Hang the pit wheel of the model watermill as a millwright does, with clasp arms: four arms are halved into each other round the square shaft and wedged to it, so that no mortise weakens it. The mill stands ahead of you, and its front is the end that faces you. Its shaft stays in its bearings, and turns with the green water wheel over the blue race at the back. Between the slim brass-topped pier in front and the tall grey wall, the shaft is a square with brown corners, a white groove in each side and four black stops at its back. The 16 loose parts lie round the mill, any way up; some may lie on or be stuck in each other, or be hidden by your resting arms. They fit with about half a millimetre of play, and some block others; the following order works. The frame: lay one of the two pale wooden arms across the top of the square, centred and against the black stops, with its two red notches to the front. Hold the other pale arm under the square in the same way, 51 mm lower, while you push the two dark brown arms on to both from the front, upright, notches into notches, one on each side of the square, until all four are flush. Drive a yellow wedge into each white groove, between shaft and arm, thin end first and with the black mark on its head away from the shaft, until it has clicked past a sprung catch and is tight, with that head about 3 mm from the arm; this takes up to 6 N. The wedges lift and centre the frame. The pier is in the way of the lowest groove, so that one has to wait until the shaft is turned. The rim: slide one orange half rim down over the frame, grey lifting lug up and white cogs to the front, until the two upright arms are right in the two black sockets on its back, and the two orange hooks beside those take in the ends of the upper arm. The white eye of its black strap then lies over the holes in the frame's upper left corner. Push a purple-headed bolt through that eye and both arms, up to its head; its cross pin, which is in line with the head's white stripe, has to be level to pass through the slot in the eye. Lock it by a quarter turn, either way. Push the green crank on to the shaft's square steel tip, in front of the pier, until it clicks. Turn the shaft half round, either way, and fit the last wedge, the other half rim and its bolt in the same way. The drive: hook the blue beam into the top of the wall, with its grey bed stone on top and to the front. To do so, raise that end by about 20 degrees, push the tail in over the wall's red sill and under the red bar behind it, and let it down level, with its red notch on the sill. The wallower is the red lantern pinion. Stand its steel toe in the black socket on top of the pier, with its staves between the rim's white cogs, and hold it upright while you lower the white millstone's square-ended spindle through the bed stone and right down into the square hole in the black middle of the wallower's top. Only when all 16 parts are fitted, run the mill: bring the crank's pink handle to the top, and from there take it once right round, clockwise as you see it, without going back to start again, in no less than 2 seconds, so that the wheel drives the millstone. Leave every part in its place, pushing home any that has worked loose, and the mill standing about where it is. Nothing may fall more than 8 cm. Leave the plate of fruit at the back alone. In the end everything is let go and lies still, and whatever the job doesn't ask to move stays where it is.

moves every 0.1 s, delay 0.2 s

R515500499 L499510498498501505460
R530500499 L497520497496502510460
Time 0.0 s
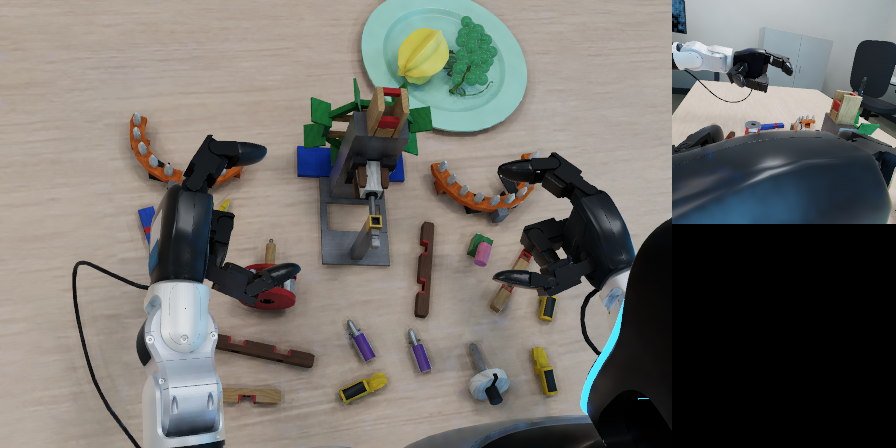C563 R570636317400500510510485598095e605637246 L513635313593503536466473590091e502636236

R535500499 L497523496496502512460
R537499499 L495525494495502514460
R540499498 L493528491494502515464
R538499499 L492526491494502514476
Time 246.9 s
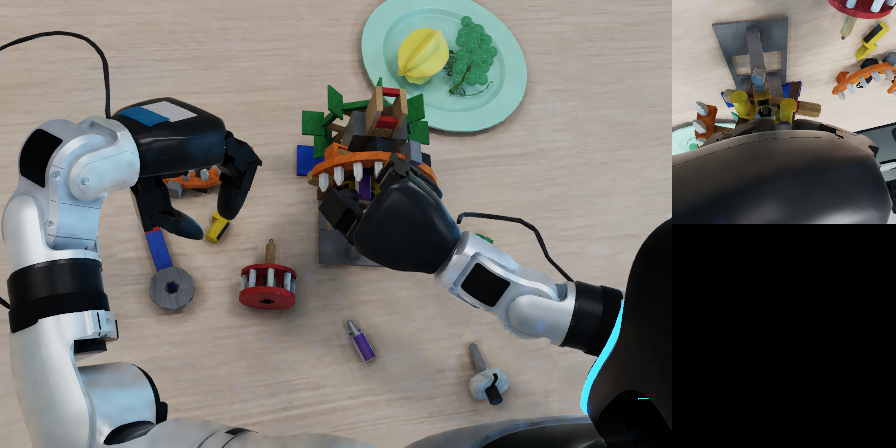C563 R538650326491578562400491498013e603624284 L499636311540578452577500564020e482619264

R503500501501501478490
R503500501501501477490
R503500501500501477490
R503500501500501478490
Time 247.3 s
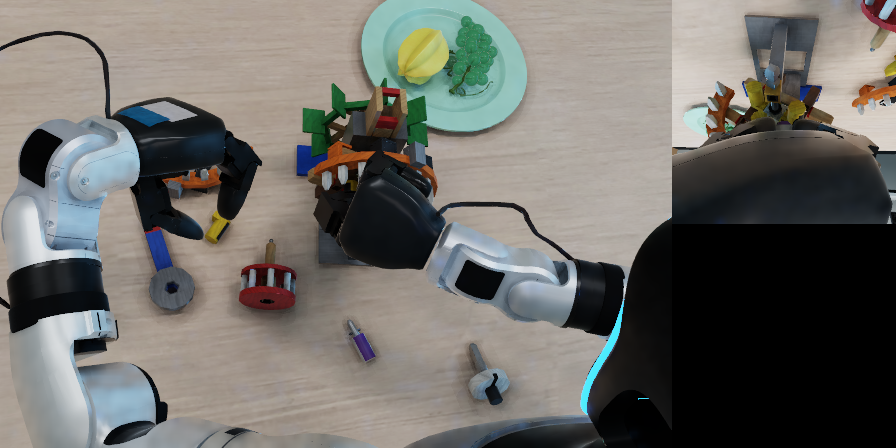C563 R538650326510577563401514498013e601621288 L499636311540578452577500564020e482619264

R503500501500501478490
R502501501500500478490
R502501501499500478490
R502501501499500477490
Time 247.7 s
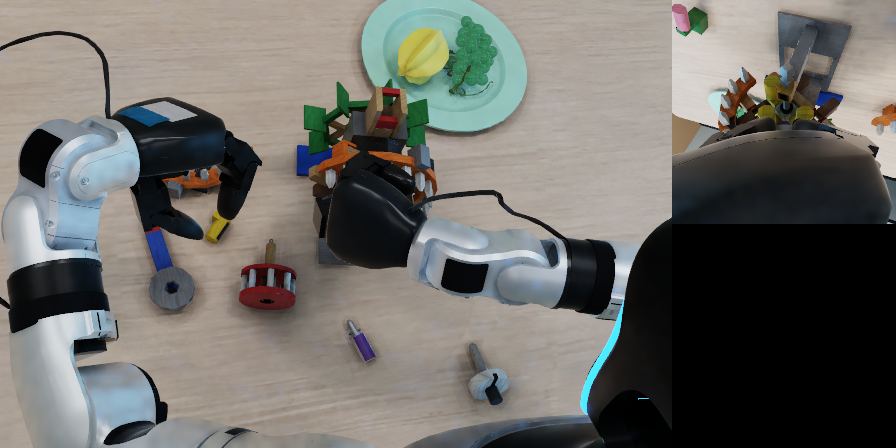C563 R539650326530572563408539499013e596617292 L499636311540578452577500564020e482619264

R503501501499501477490
R503501501500501477490
R504501502500501477490
R504501501500500477490
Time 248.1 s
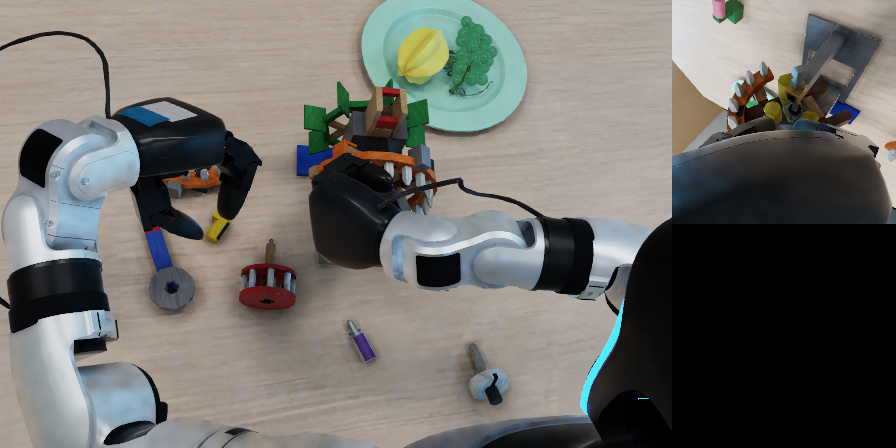C563 R539650326547562563421561500013e589613295 L499636311540578452577500564020e482619264

R504500501499500477490
R505500502499500476490
R504501502500500484490
R504501501500500492490
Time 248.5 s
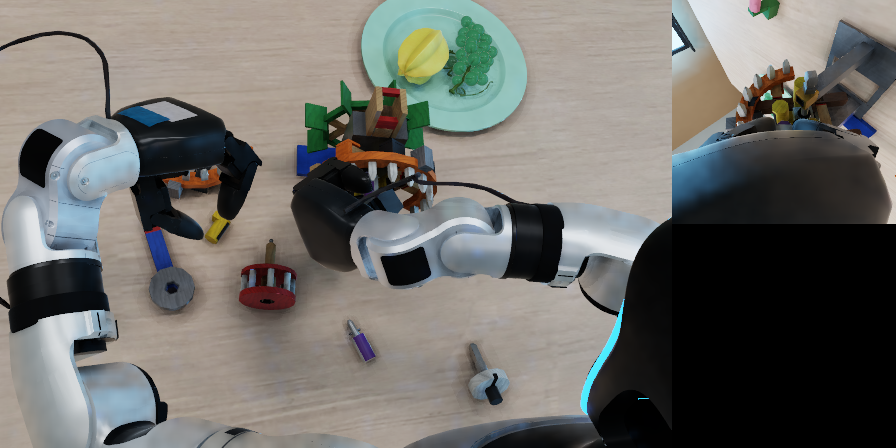C563 R540650326562547563439579500013e582610296 L499636311540578452577500564020e482619264

R503501501500500496490
R503501501500500497490
R503500502501500497490
R503500502501500497490
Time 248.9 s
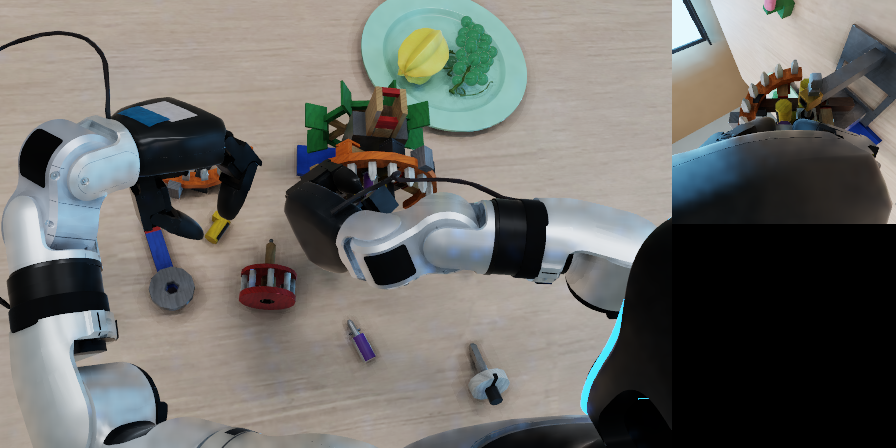C563 R540650326564544563443582501013e579609296 L499636311540578452577500564020e482619265

R503500501
R502501501
R502501501
R502501501
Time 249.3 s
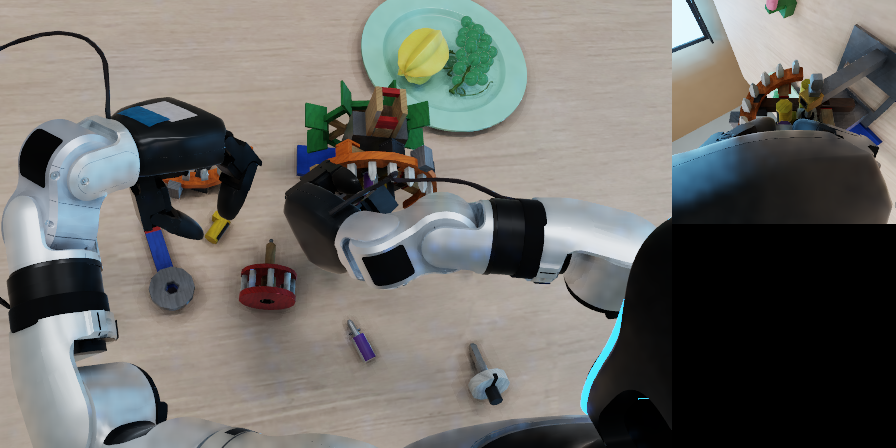C563 R540650326564543563444583500013e579609296 L499636311540578452577500564021e482619265

R502500501
R502500501
R502501501
R501500501
R500500500
R500500500500500500514
R501500500500500500513
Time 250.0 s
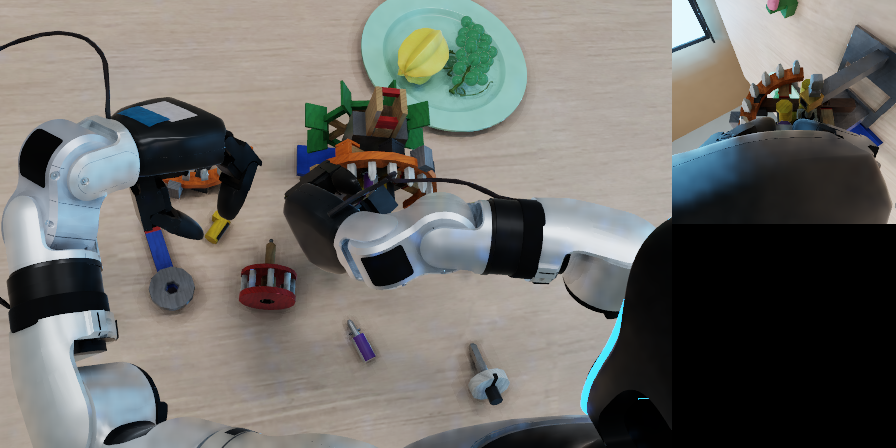C563 R540650326564543563444583501013e579609296 L499636311540578452577500564021e482619265

R501500501500500500510
R500500501500500500506
R501500501500500500506
R501500500500500500505
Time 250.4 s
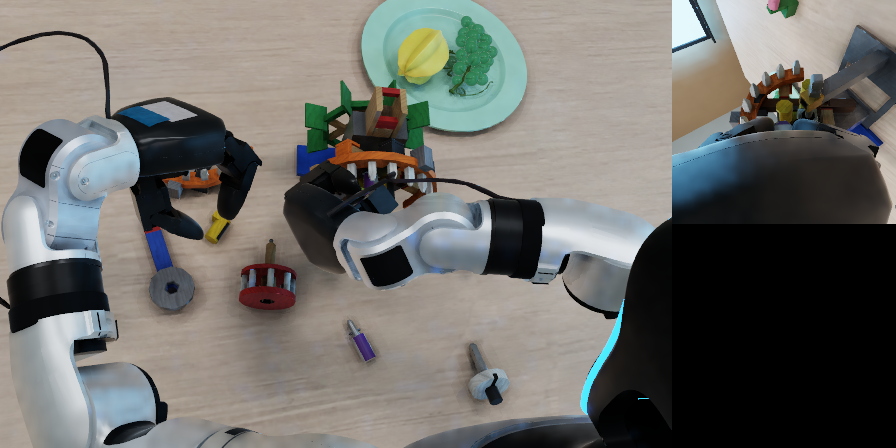C563 R540650326565542563445583501016e578609296 L499636311540578452577500564021e482619265

R496497496500500500505
R491495493500500500505
R484490486499501502513
R474486480498501506513
R473484477495504513511
R477484479494508518508
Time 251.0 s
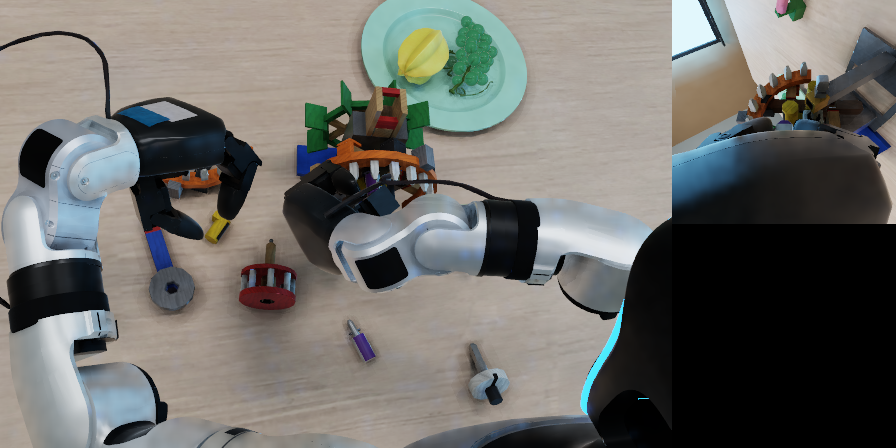C563 R538648324568540561446584504021e577609296 L499636311540578452577500564021e482619265

R487487481494509521506
R494490483495510522505
R503494484497509523505
R508496487499509523505
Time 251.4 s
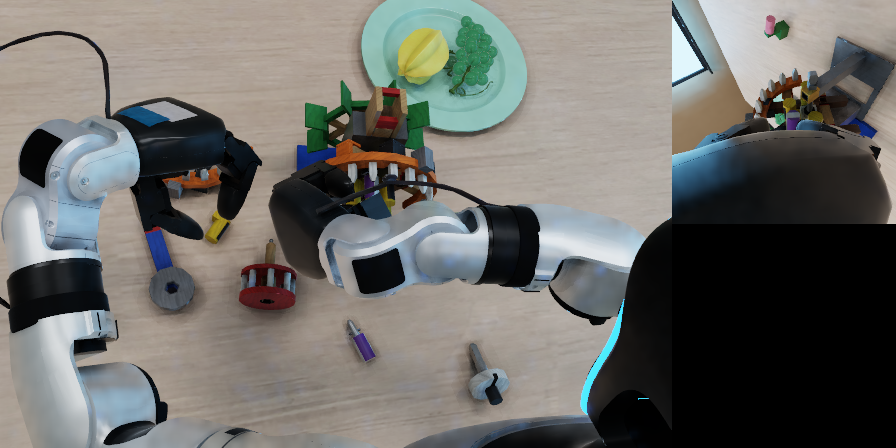C563 R536644318567556549433574507024e579611295 L499636311540578452577500564021e482619265

R516499490503508523505
R520501490506508524505
R522504491509506523505
R521505492511504521505
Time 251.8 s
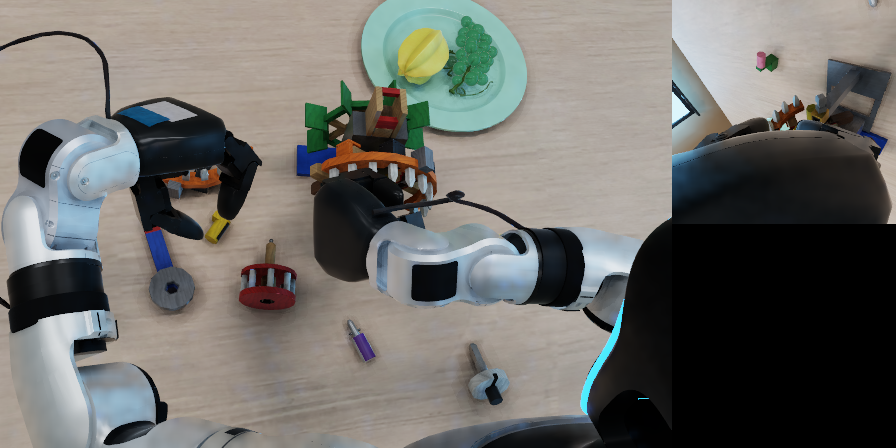C563 R547647316561569538421559519024e591618292 L499636311540578452577500564021e482619265

R514503494510502517500
R514505494510501516500
R517509495512501516500
R518510495512500515500
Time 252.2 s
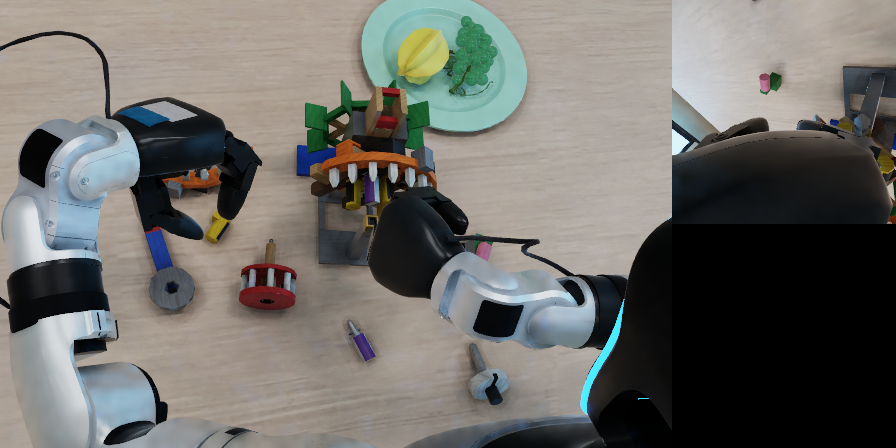C563 R557652315552575540415543530024e605623285 L499636311540578452577500564021e482619265

R515511496514499515500
R515514497516498514500
R515514498515499512500
R513518500515497512500
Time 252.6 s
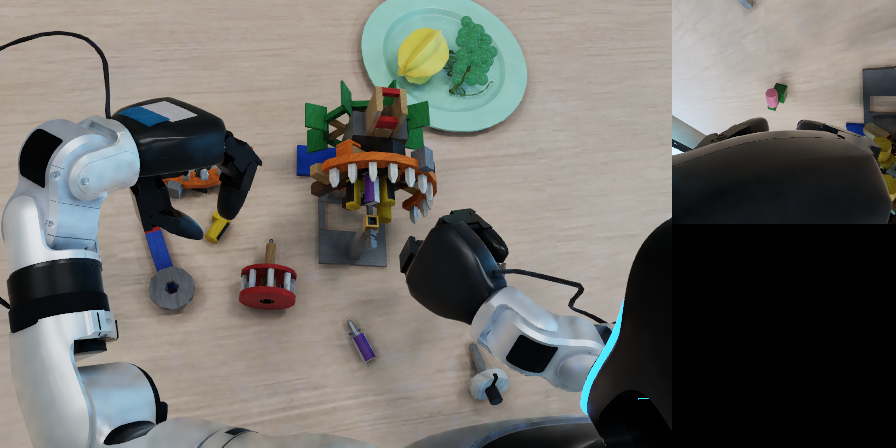C563 R569659314544574550412526539025e614624277 L499636311540578452577500564021e482619265

R511522498513496511500
R512523498512497509500
R504513498508497507500
R501509502508496506500
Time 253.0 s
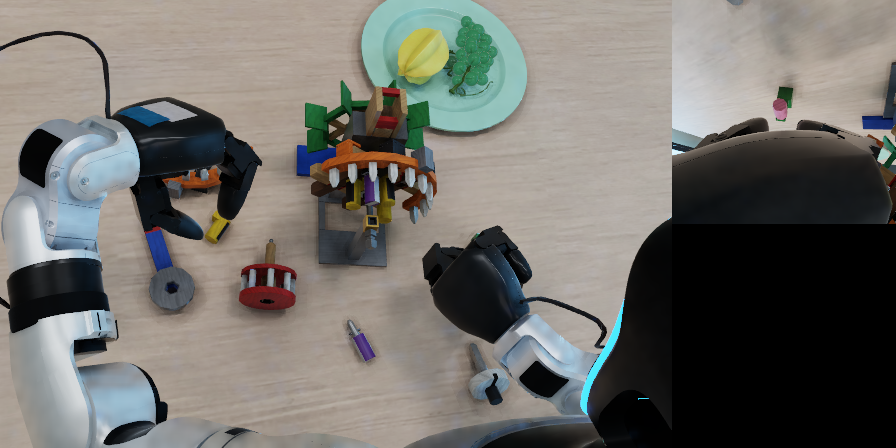C563 R576666316538570561410513541025e616624276 L499636311540578452577500564021e482619265

R499510503507496505500
R499511503506497505500e488509501
R499508504505498505500e488506504
R499508501504498504500
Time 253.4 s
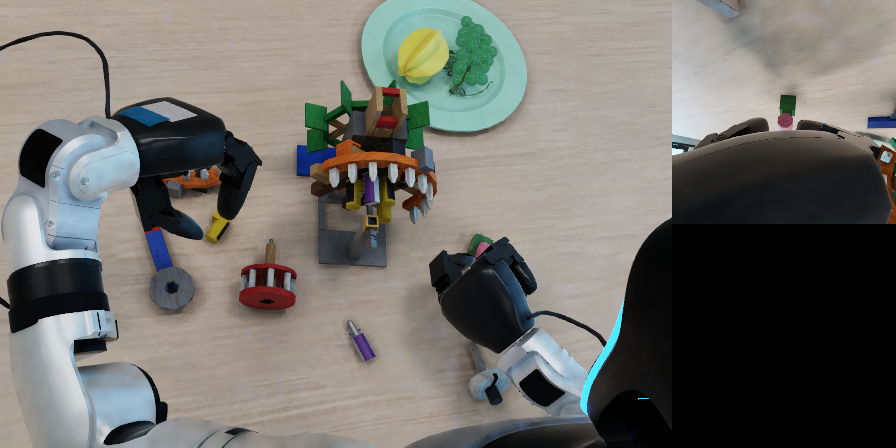C563 R578670318534565568408506539025e614627273 L499636311540578452577500564021e482619265

R499509498503498503500
R497508499503497503500
R497507500503497503500
R497506500503498504500
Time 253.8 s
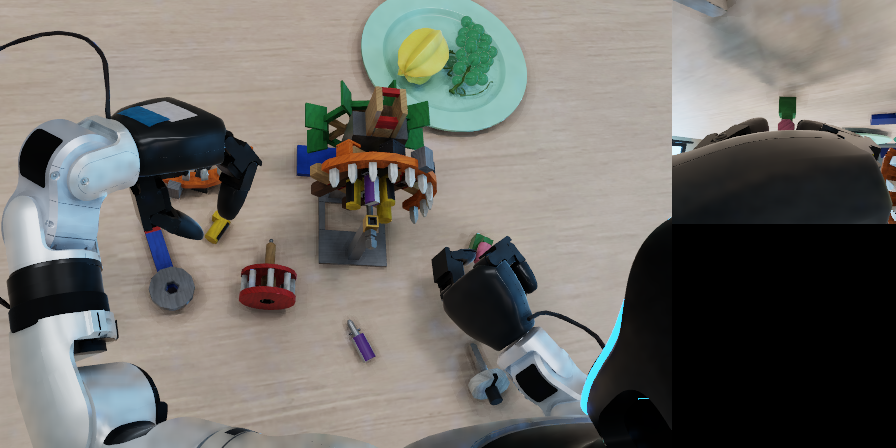C563 R579673320532562572408503538025e611629273 L499636311540578452577500564021e482619265

R496504498502499503500
R495502497500499503500
R493500496500498503500
R492501496499498503500
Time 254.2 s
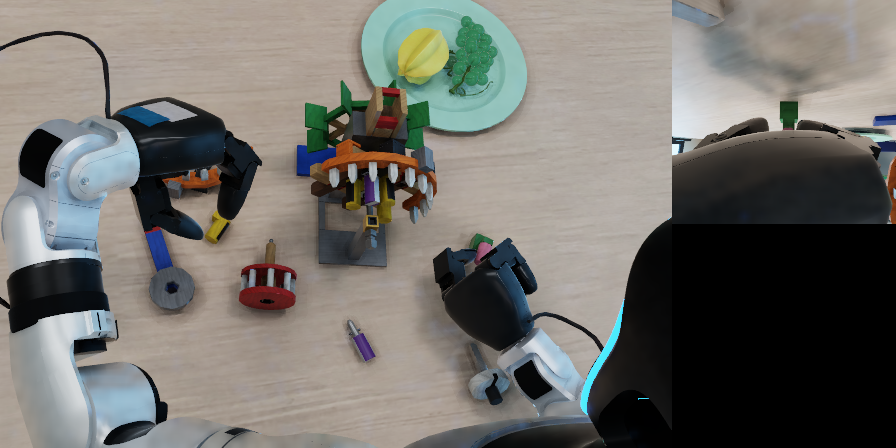C563 R580674321532560574408501538025e610630272 L499636311540578452577500564021e482619265

R493501496499498503500
R492501495499498503500
R494501496
R496501497
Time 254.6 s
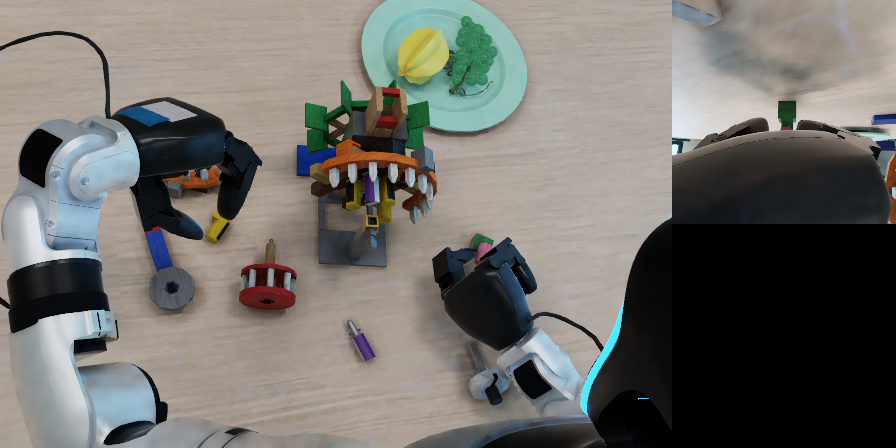C563 R579674320530560574407500537025e610630272 L499636311540578452577500564021e482619265

R497500498
hold
hold
hold
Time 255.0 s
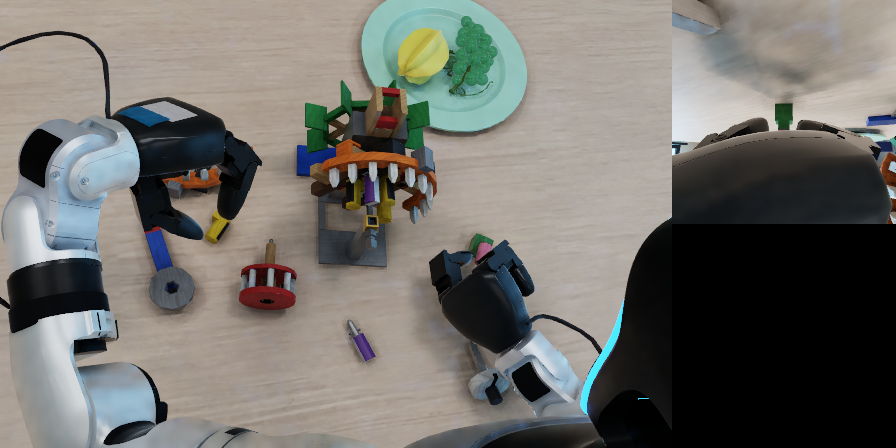C563 R579674320529561574407499537025e610631272 L499636311540578452577500564021e482619265

hold
R502504505
R504507509
R508510512
R509509511
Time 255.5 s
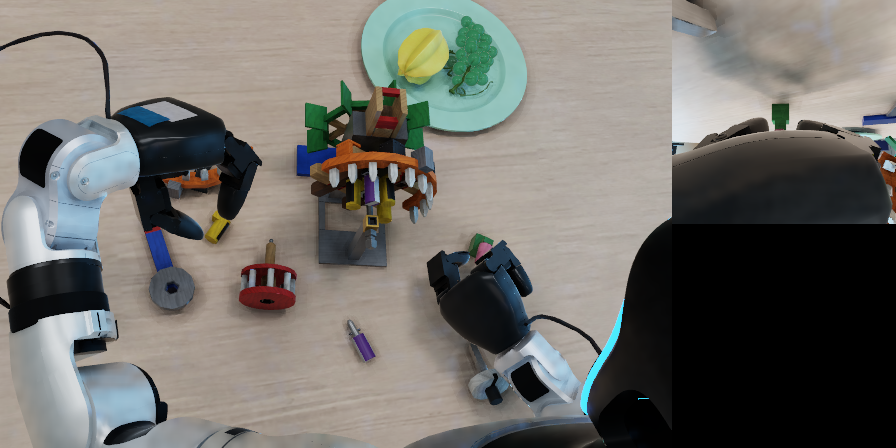C563 R578675321527561575406498535025e609631272 L499636311540578452577500564021e482619265

R507508509
R506506508
R506506508
R506505507
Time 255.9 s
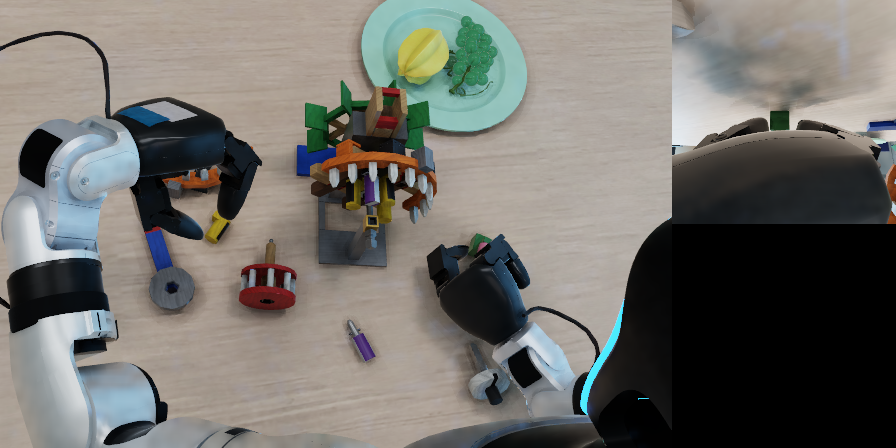C563 R579677324527561575407498535025e607633271 L499636311540578452577500564021e482619265

R506505507500500499500
R506504505
R505503503
R504502502
